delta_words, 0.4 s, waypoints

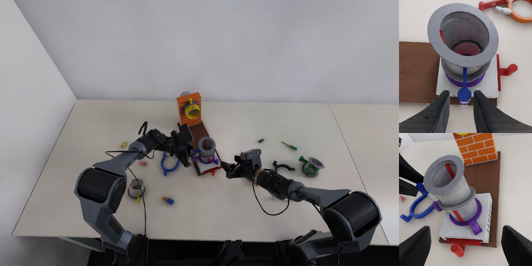R 120 795 413, -62 44 65, 79 36 50, 70. L -35 800 463, 57 78 26, 39 2 -92, 22. Camera 929, 0 82 57, 100 0 0

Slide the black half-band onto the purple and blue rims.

R right 37 down 9 away 39 tipaway 2 cw 5 tipright 11 close 5 L left 34 up 26 near 9 tipnear 4 ccw 10 tipleft 2 open 9
